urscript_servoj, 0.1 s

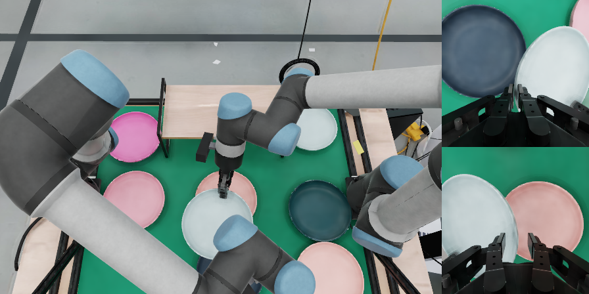R joints -208 -86 124 -120 -68 -18, -1 -2 138, -39 7 -92, 89 -21 -40, 34. L joints -217 -66 93 -93 -84 104, -173 -43 138, 33 27 -91, 70 57 42, 6. Camera -288 18 1018, 43 -1 -90, -1 -100 1
servoj([-3.6328, -1.5006, 2.1590, -2.0909, -1.1844, -0.3092]) # right
rq_move(152) # right
servoj([-3.7864, -1.1438, 1.6191, -1.6227, -1.4648, 1.8108]) # left
rq_move(236) # left

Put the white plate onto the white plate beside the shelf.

rq_move(255) # right
rq_move(255) # left
